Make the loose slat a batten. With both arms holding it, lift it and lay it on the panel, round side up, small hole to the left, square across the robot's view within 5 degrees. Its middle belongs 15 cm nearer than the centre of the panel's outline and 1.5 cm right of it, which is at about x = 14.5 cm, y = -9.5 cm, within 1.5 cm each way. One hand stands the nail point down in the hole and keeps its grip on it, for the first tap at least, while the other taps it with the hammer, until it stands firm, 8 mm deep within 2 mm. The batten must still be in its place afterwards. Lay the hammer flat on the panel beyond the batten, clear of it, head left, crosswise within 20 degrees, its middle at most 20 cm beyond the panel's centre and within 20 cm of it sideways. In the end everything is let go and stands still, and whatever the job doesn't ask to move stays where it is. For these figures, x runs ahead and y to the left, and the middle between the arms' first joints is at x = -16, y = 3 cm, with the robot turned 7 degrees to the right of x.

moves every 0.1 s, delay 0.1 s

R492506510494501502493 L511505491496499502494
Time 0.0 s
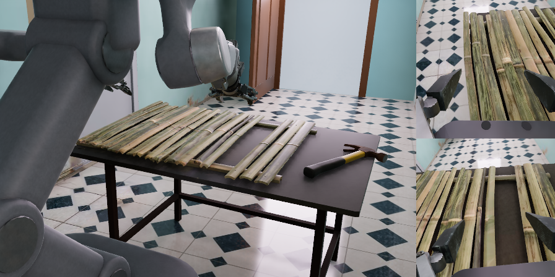C519 R523585578521558578596502473089e492529430 L425589620542561567585501447088e348531492

R483512521487502505493 L523510483492498504494
R485502523493501504495 L523503487495499502495e503506510
R486500525494502504492e560503532 L522502489495499502492e500506514
R483512522487503505493e605491549 L523509483492498504493
R487508519489499501495e587490545 L523504487494499501495
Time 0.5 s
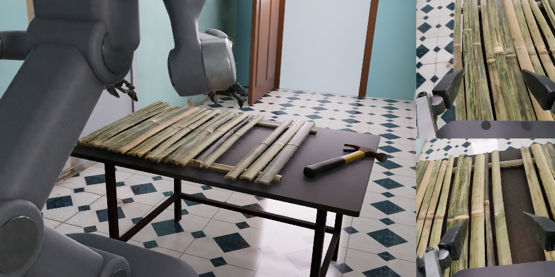C519 R516590584519572567594506467079e499534443 L432593614535571561587500451080e350533497

R488509521488498500492e567491557 L521505488495501504492e471498559
R484511525486500503494 L525509483493499505494
R490503523492500501495 L522505487496501503495
R490502524492500501492e521495551 L522506487495500502492e505504537
R482512522487502505493e520491563 L523511483492498504493e512506544
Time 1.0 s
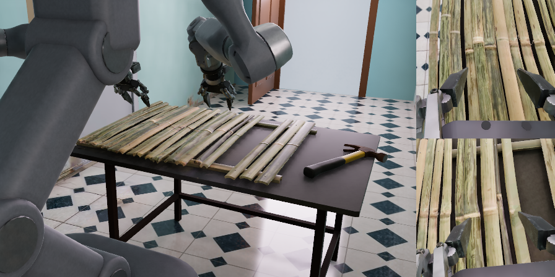C519 R509595593515585550594504465070e525531469 L443597606530579554588499453070e344535520

R493503523493500501495 L520505490495500503495
R492503524492501501492 L520505489495499503493
R483512522487502504493e501491559 L523510483492497505494e527509526
R487504524493501503495e506487548 L521506487494499502495e517504527
R493504523492501502492 L520506490495500503492
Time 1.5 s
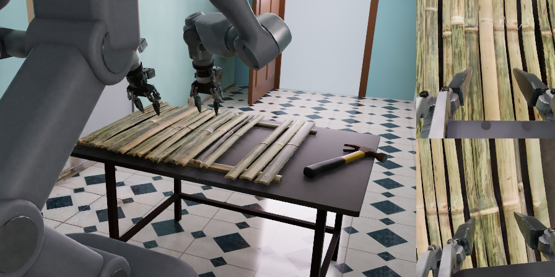C519 R500600601509594533592504461059e529529492 L452601598522587544590499457060e351538534

R487512521486502504494 L521511484493498505493
R488506521492502503495e498484546 L521507486494499502495e522504516
R494503521493501501492 L516507490495499503492e518501519
R492508517490501502493 L515507492495498504493
R489507520491502503495 L521506486494499502495
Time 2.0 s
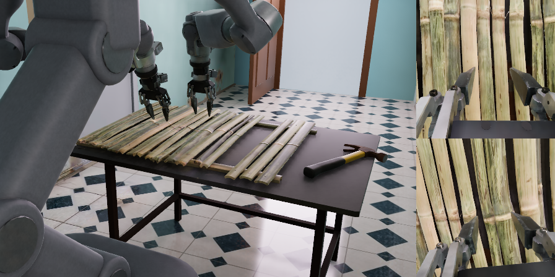C519 R495604609505598517591503459051e527523513 L461605593516592536591500459051e362540541

R496503513495501501500e500479530 L510505493497499502500e510498517
R499503510496501500494e500481525 L507504496497499502494e506496523
R498504509495501500494 L507504497498500502494
R496503511495501500495 L510503495498499501495
R496502509496500501500 L507504493497499501500e508496518
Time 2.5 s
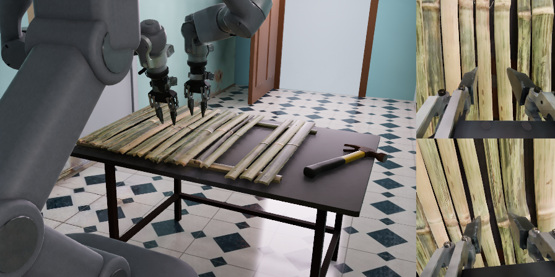C519 R490607616501600504590501456041e523514530 L468607588513595529592499461042e371541547

R498502507497500501500e499482519 L506503496497499501500e505493525
R501501507497500500500 L504502501
R500501507497500500500 L506502497499500502500
R498501507497500500500 L506503495e508494519
R501501505 L505501497498500501500e503490526
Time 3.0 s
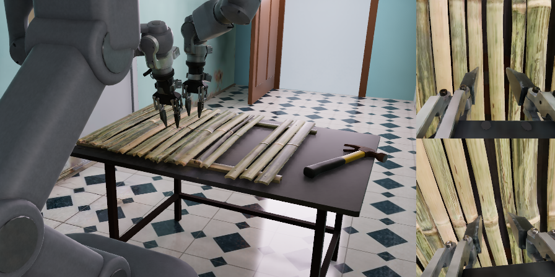C519 R487608618497600498589502455040e521507538 L471608586511596525593500462041e374539552

R503500504 L500500503
L500500503
hold
hold
hold
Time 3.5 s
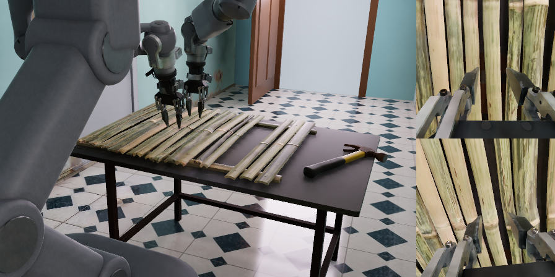C519 R488609619498600497589500455040e520504541 L472608585510597524593500462041e375537559

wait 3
R500507506500498500493 L503507505500497499493
R500513511500496500493 L505513509500495499493
R509509509500496497494 L503510507501497501494e506493516
R514508507500497495500 L503509505501498501500e505491520
R507511506500497498500 L503509506501499500500
R504509504500497498500 L500509503
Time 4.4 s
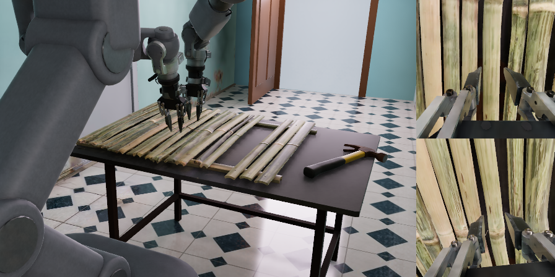C519 R486614623496600497591502459033e516494550 L474613588509596525594499467034e377535563

R513507503500498496500e491494507 L500508501
R506508501 L501507501e502494512
R504508500 L500507500e502493514
R503507500 L499506502
R501509499 L499507500
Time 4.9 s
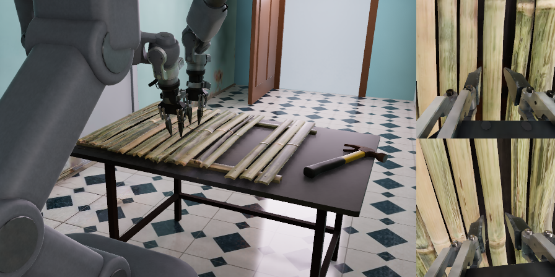C519 R488617624498600497592501461033e510490554 L474617588509596525595499468034e378533567

R498509498 L500507500
R497506498 L501504500
R498504499499500500482 L501502499500500500482e502497506
R499502500499500500482 L501500499500500500482e502496506
R498502499499500501487 L500500501500500500487
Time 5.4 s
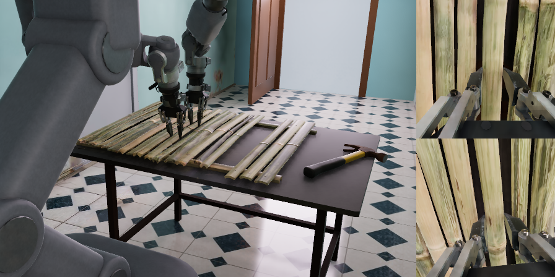C519 R488619624499600498592500461028e510493553 L474620588509597525595499468029e378533567

R499502499499500501488 L500500501500500500488
R499502499499500500488 L500500501500500500488
R499502499499500500488
R499502498
R499502498
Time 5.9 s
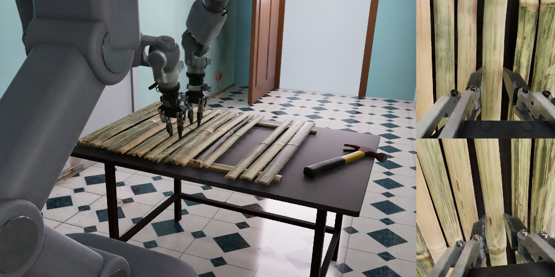C519 R488619625499600498592500460027e510493553 L474620588509597525595499468029e378532568

R499502499
R499502499
R499502499
R499501498
R499501498
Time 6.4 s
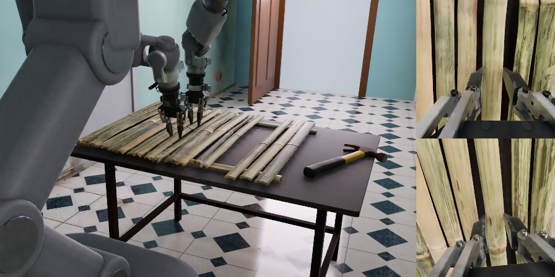C519 R488619625499600498592500460027e510493553 L474620588509597524595499468029e378532568

R499501498
R499501499
R499501499
R499501498
R499501499
R499501499
R499496499 L500495500
R499491499 L500489500
R500479500e519496494 L501478501
R502469502501500499490e526495491 L502470503
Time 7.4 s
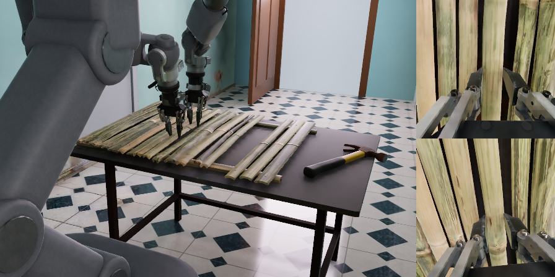C519 R488617623499600497592500460027e512492553 L474617587509597523595500468029e377532569

R504474494502508501490 L496474500501507500490
R508481485501515501490 L492481495501514500490e484484521
R510490478500517501490 L491490492501517499490e481481524
R510494479501517501490e529516471 L491494494502518499490
R509497476501517501490e526524466 L490496493501518500490
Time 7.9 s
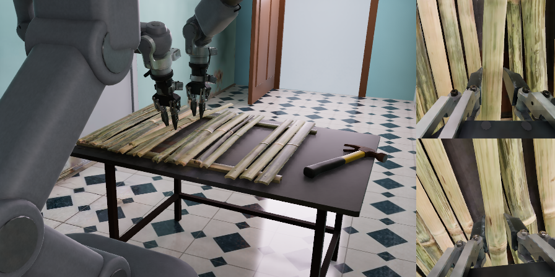C519 R491609617499600498582500442027e526491545 L471609584513597521586499449029e371526576

R507499473500519502490 L490498491501519500490e487478522
R507498474500518501490 L492498493501518499490e490474526
R507498475500518501490e518517469 L492496496501518500490
R507498474500518501490e516520466 L493496496501518500490
R506499472500519501490 L493498495501519500490
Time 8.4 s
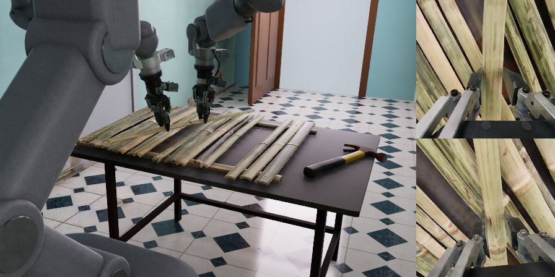C519 R496609605498600499561500421027e537499531 L466609579519597516567499426029e365517584

R506499472500518501490 L495498496501518499490e500472524
R505498472500518501490 L497497496501518499490e505468527
R505498473501518500490e510514466 L497497499502519500490
R504499472501518500490e508515465 L498497498502518500490
R502500470500518501490 L499498497501518500490
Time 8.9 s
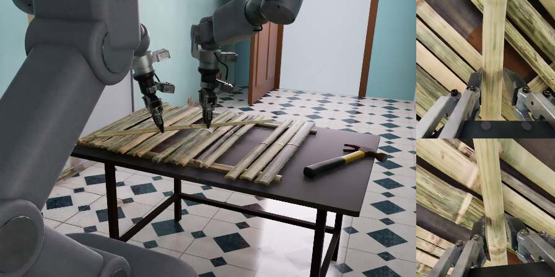C519 R500609589498600500528501404027e544505514 L462609576524597508536499407029e364504594

R503499471500518501490 L501498498500518499490e514470521
R503498472500518501490 L503497500501518499490e518468522
R502498472500518501490e503511465 L503497500502518500490
R501499471500518500490e499514464 L504498499501519500490
R499500471500519501490 L504499499501519500490e524472515
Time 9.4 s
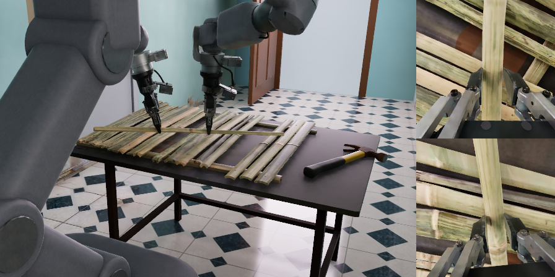C519 R502609574497600501495501400027e548510498 L462609574526597500503499400029e369492602

R499499473500517501490 L506499499501517499490e529470515
R500498478500515500490 L507498500501515499490
R499498483500511500490e493512474 L506498501501511500490
R499504490501507501490e488515478 L505504501501507500490e523484505
R498509494501505501490 L503509502501504499490e524486504
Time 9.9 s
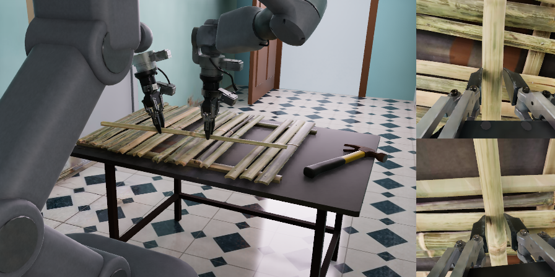C519 R502610563498600502470501405027e547514484 L464609572525597493477499403029e380481608

R498509496500503501490 L502509502501503499490
R499507498 L503507503
R500505499499502500490e491510494 L504505503e518491501
R499505499e489511495 L503505502e520489502
R497506501 L502506504
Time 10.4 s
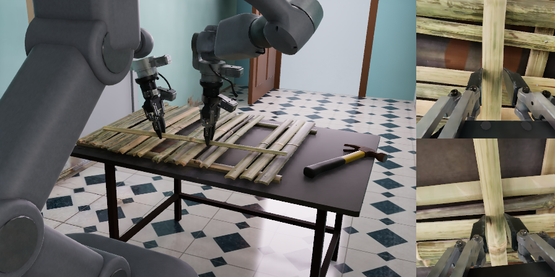C519 R502613561498600502466502406027e544518480 L464613572525596492474498403029e388478609

R499507501 L503507504
R500505501 L503505503
R499504500 L503502502e508497500
R499504500 L503501502e508496500
R499504499 L503500502
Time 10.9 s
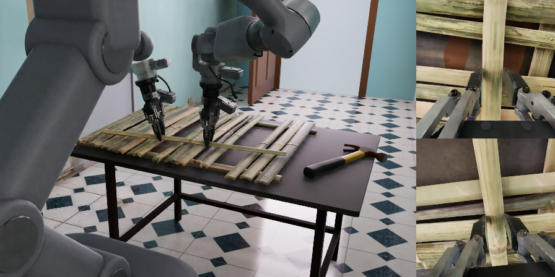C519 R502614561497600502465501406027e542520479 L464615572525597492474499404029e391476609

R499504499 L503500502
R499504499 L503500502
R499504499 L503500501
R499504499 L503500501
R499504499 L503500502
R499504499 L503500501
R499504499 L503500501
R499504499 L503500501
R499504499 L503500501
R499504499 L503500501
R499504499500500500508 L503500501501501500508
R499504499 L503500501
R499504499 L503500501
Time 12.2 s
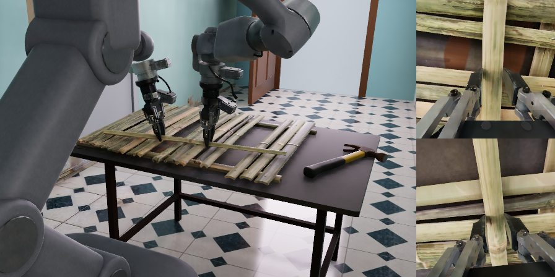C519 R502614561497600502465501406027e542520479 L464615573524597493473499404029e392476609

R500503499 L502499500
R500503499
R500503499499500500514 L502499500500500499514
R500503499
L497500498
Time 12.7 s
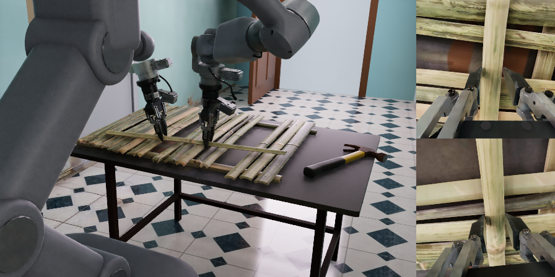C519 R501615561497600502465501406034e541520479 L465615573526596494473501404035e393476609

R501499502501500500494 L496501498499500501493
R501499503501500500492 L497501498499500501491
R500499502500500500494 L498501500500500501493
R500499501
R501499502
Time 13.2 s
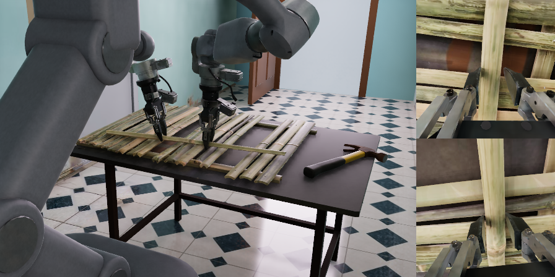C519 R501616561497600502465501406033e542520479 L465615573525597493473500404033e392475609

R501499501
hold
R501479501500500500512 L498479499500497500512
R502459501500500500512 L496458499499495500512
R517464502502496496510 L494467497499491500509
R532478500503492493500 L491487496499487500500e492492502
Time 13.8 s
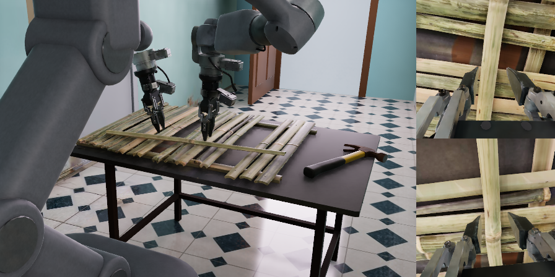C519 R501608560496600501465499406042e544517480 L463608573524597494477499403042e389471610

R529490495501493493500 L489499492498489501500e501495501
R530496495501494493500 L489500496500490501500
R533501494501492492500 L490499498500488501500
R535502494500492492500 L489500494498489501500e495501500
R534502494500492493500e506491489 L491499495498488501500e497499500
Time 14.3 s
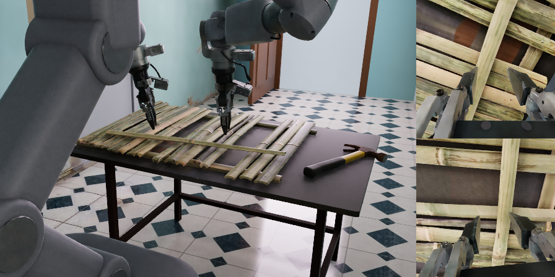C519 R517603560509599505480507402045e551509476 L458605573523597499502498400044e385470610

R538503495501492492500e506491486 L488499497500487502500
R535504492501494493500 L490499497500489501500
R534504492500493492500 L491499493498489500500
R537504491500491491500 L489499496498487501500
R534504492500493493500 L490500495499488501500
